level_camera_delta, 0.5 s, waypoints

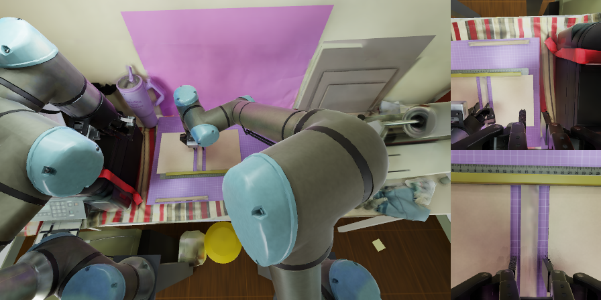R -123 740 436, 0 100 0, -100 0 -5, 33. L -291 457 309, 0 98 18, -100 0 -1, 21. Camera 779, 0 87 49, 100 0 0

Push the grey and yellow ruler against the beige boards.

R619403528504501503501 L500500500500500500501
